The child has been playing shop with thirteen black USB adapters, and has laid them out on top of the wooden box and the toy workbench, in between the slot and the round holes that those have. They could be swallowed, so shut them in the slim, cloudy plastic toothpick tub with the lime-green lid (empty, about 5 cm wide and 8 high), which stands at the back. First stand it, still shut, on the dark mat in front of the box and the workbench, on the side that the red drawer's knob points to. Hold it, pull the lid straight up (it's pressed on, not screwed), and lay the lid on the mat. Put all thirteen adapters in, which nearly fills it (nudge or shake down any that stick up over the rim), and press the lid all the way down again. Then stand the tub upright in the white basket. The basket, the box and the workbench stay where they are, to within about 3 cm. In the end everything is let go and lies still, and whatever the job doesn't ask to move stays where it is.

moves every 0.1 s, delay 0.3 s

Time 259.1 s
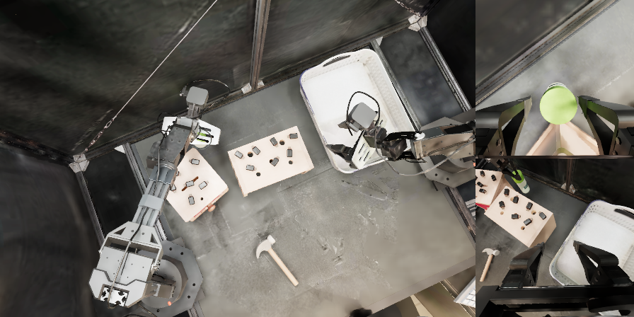C580 R565722305441575529555511583060 L471745315508595531403501522060

L502505497
L501503497
L500502498
hold
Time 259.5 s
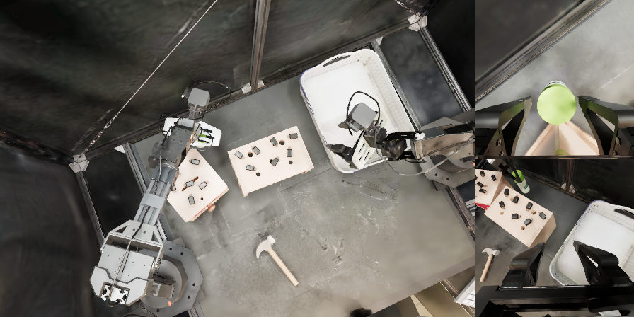C580 R565722305441575529555511583060 L471747314508595529403501523060

hold
hold
L500499501500500499460
L500499500500500500460
L500499500500500500460
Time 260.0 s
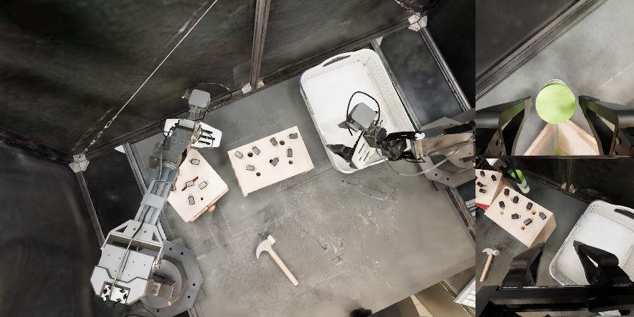C580 R565722305441575529555511583060 L471747313508596528403501523060

L499499501501500500460
L499499501501500500460
R499504492500495499500 L500483501
R498508483500489497500 L500467501
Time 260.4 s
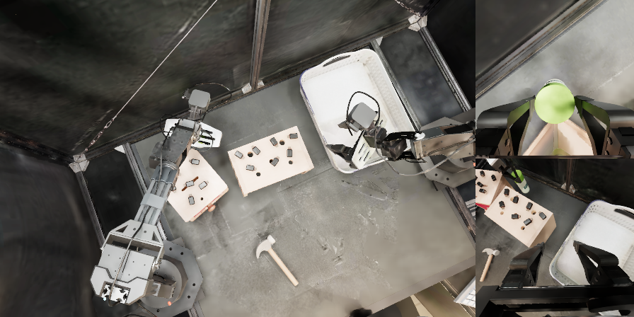C580 R565722305441575529555511583060 L471747313508596528403501523048

R497513471499482496500 L500442504
R497516462499477496500 L501424507503500499490
R497516455499473497500 L501417506503500499490
R497515451499472498500 L501416504503501499490
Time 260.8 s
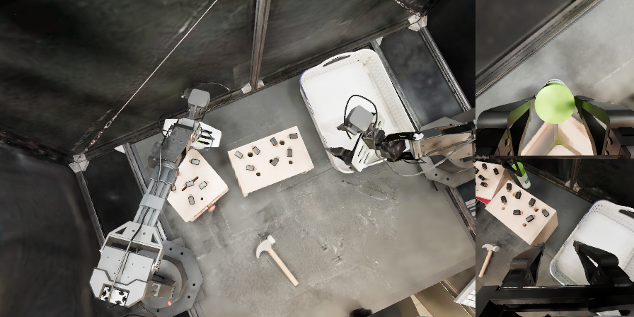C580 R564724301441577523546510588060 L471741312507596526403501523048

R497514451499472500500 L514425492503506499490
R497512451499473502500 L527435479503511499490
R498510453499474504500 L545458463503518499490
R497507455499474505500 L554477453503521499490
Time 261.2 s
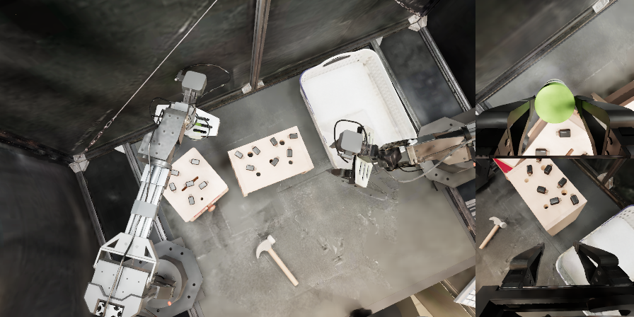C580 R563729288439579505519508598060 L471719313507596525403501523049

R498506459500476506500 L558490446502523499490
R497503462500479508500 L557496444501524499490
R497501467500483508500 L556497445502524499490
R498501471501485508500 L556498445501523499490
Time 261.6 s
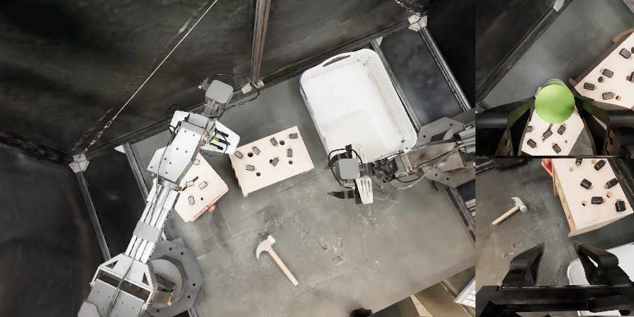C580 R562733274437576486486506599060 L487707301513596525409501542049

R489501476498491511500 L556499445501523499490
R480501478495495514500 L556499445501522499490
R476505480493498516500 L556499445501522499490
R478509480493498516500 L556499446501522499490
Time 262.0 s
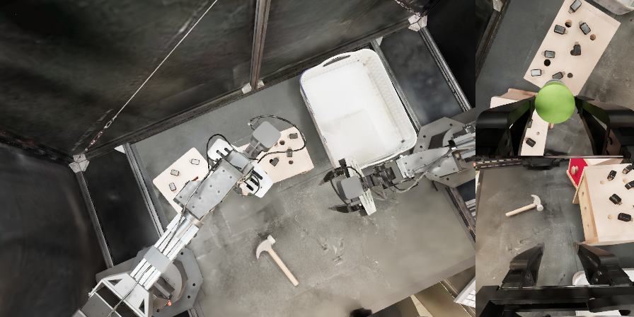C580 R561735264434571475466502594060 L507707282520596520426501567049

R482513481494498515500 L554508449500524500490
R486516482494498514500 L554515452501524499490
R490516483494498513500 L541531466501516499490
R492516485494498513500 L530543478501507498490
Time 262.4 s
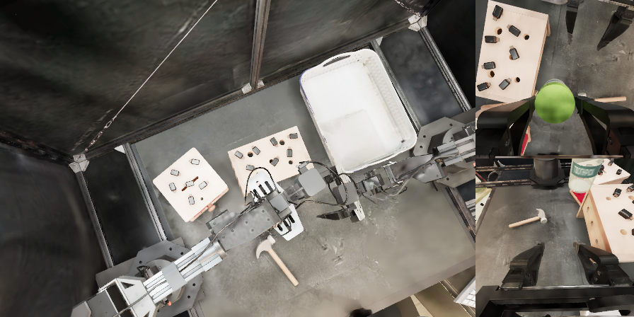C580 R553738259423556469463502593060 L527708262525596514447501585049

R496514486494498513500 L514556491
R498513488494499512500 L506561498
R502511489495498511500 L503559501
R504510490496498510500 L501557501
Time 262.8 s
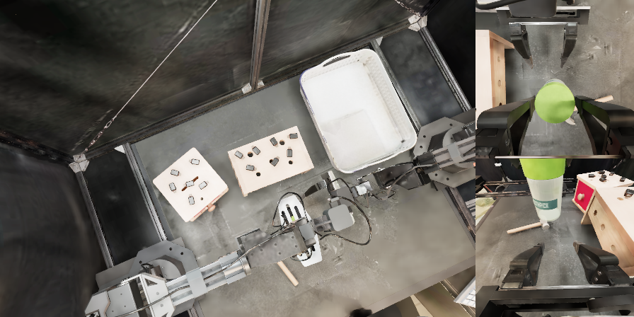C580 R549746255416540464462502592060 L541722250528595510463501593049

R505507492496499508500 L500543501
R505505493497499506500 L500530501
R505502495498499504500 L500521502
R503498496 L500519502
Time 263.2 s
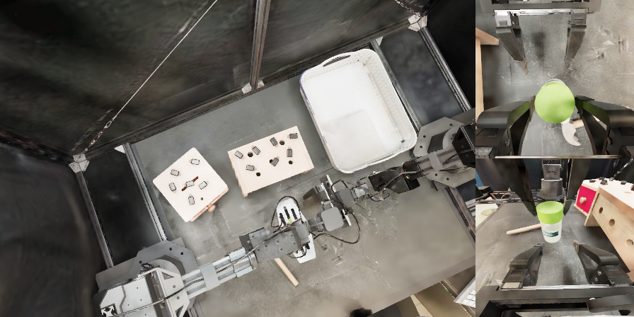C580 R549750253412529462461502592060 L541739249528595510464501593049

R503497496 L500512502
R503498497 L499507502
R503498497 L499503502
R502497496 L498503501
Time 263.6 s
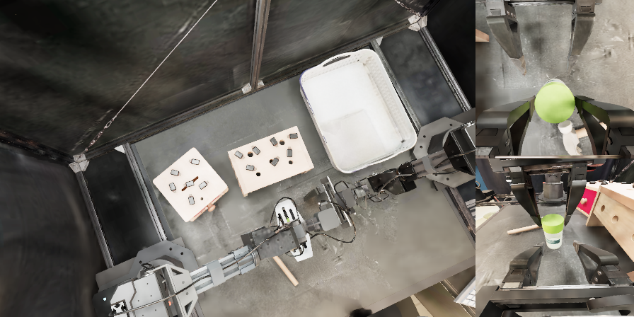C580 R549752253411525461460502592060 L542747249528595510464501593049

R502497496 L498502501
R501497498 L498502502
R500498500 L498502501
R500498500 L498502501
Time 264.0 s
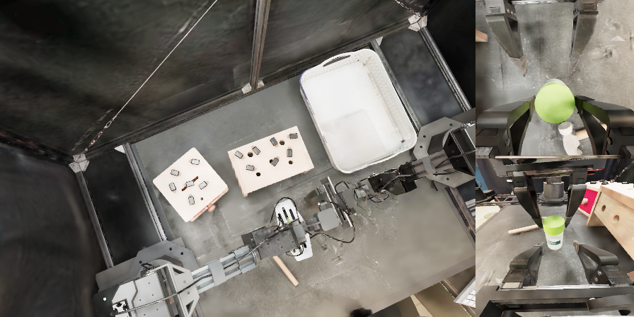C580 R550752252412525461460502592060 L542747249529595510464501593049

R500497499 L499501501
R500497499 L498501500
R500497500 L498501501
L498501501
L498501501
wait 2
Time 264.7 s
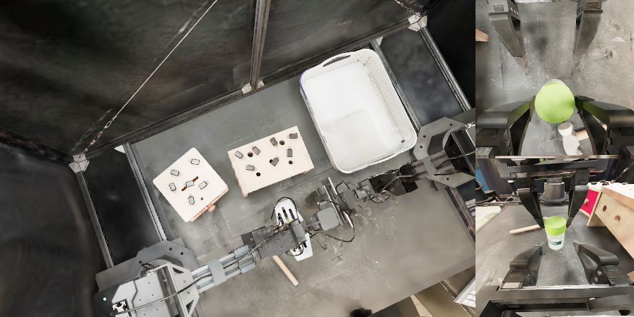C580 R550751252411525460460503592060 L542748250529595510463501593049

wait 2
R495506496501500499500 L499501500499500501514
R490512492 L499501500499500501512
R483513487501499499500 L500500501499501500510
R480512487 L503497500499502499500
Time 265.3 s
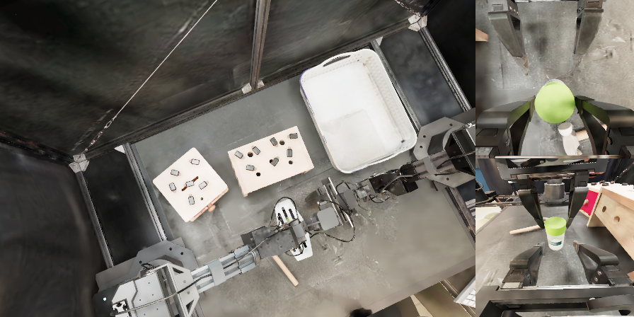C580 R550751252411524461460503592060 L542748250529595510463501593049

R478511488 L503497500
R479510489 L503497500
R486507492500499500460 L503497500
R493505495500499500460 L503497500
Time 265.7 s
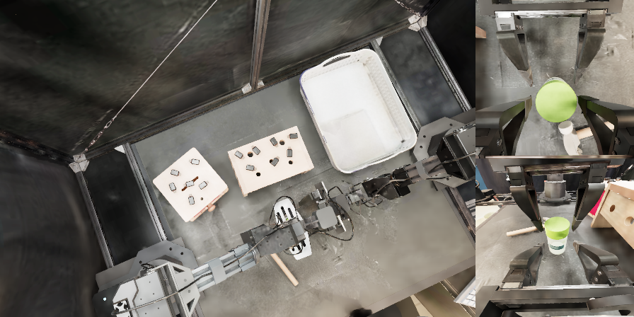C580 R544754248412525460460503591060 L541748250528596508463503593059

R496503498500499500460 L503496500
R497503499500500500460 L503497500
R497504500500500499460 L503497501
R497504500 L503497501
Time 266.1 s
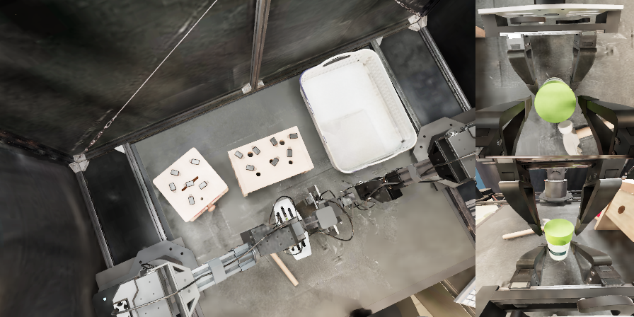C580 R541755246412525460459502591046 L541748249528596508463503593059

R498504500 L503497501
R499505501 L502498500
R499505502
R500505502
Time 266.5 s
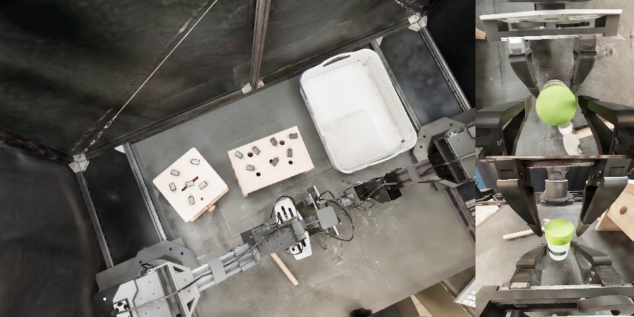C580 R541755246412525459459502591046 L541748250528596508464503593059

R502505501
R501504501
R501504501
R502504501
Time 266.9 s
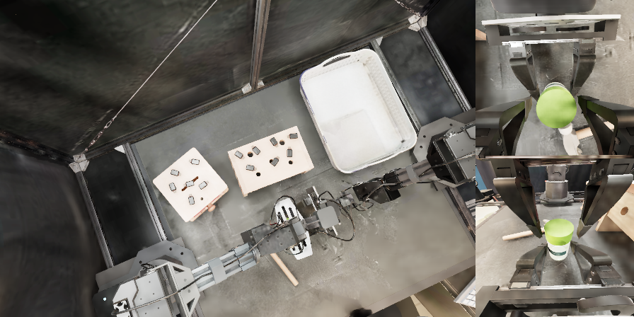C580 R540755246412524459459502591046 L542748250528596508464503593059

R502504501
R502504501
R501504501
R501504501
R501504501 L500500500500500500460
R502504501 L500500500500500500460
R502504500 L500500501500500500460
R502504501 L500500501500500500460
R502504501 L500500501500500500460
R502504501 L500494501500500498490
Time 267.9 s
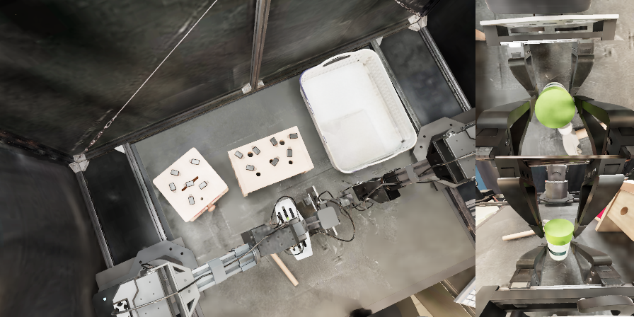C580 R540755246412524459459502591046 L542748249528596508464503593048

R502504501 L500487501501500497490
R502504501 L501480501501500496490
R502504501 L500476501502500495490
R502504501 L500476502502500495490
R502504501 L500476501502500494490
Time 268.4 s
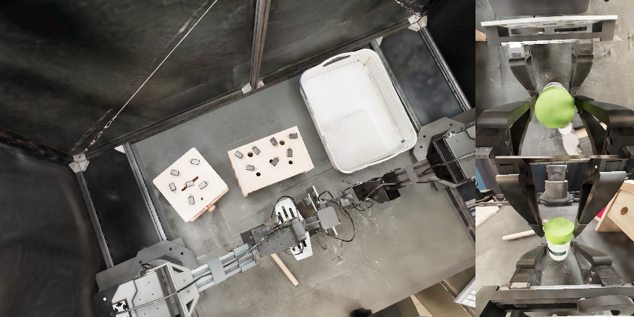C580 R540755246412524459459502591046 L542746249529595508464503593048

R502504501 L503477492500502500490
R502504501 L505478483498505506490
R501503501 L513487463498511506490
R502504501 L520500446499516503490
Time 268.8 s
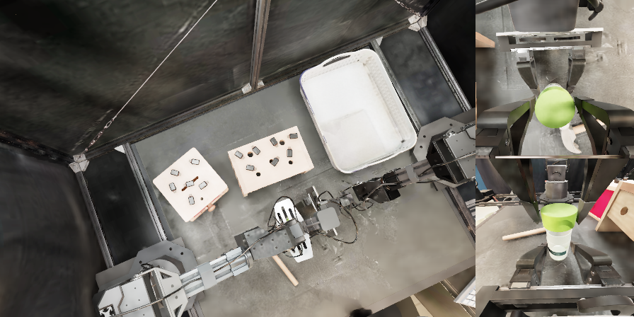C580 R540755246412524459459502591046 L542739249533594510464503593048

R501503501 L522513439500519501490
R502504500 L522521441500520501490
R501503501 L516533459500513501490
R502504500 L510544473500506501490
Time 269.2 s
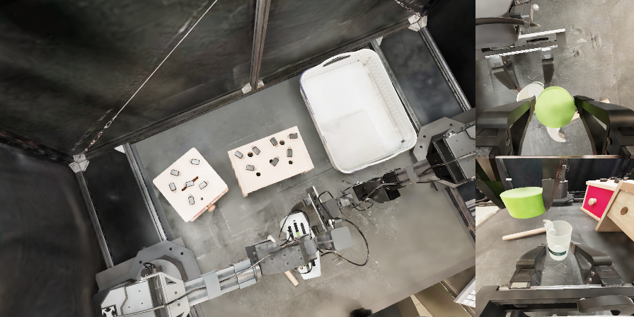C580 R540755246412524459459502591046 L547736237530595504477503597048

R501503501 L504549488
R502504501 L499552495
R501503501 L496542497
R502504500 L495532498
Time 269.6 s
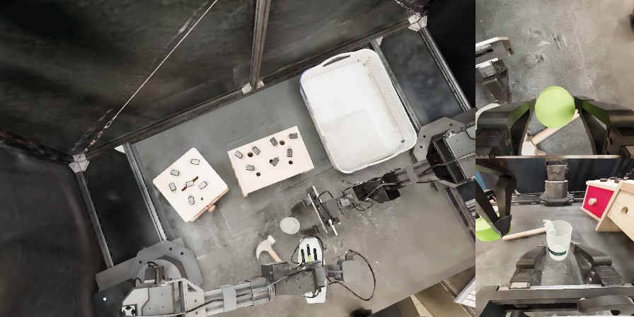C580 R540755246412524459459502591046 L553746223531595500492503600048

R501503501 L494524498
R502504500 L494522497
R501503501 L494515497
R502504500 L494510498
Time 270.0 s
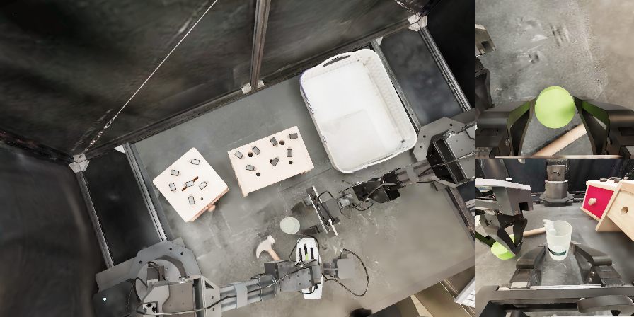C580 R540755246412524459459502591046 L554758223531595500491503600048

R501503501 L494507498
R502504501 L494506498
R501503501 L494505498
R502504500 L494505497
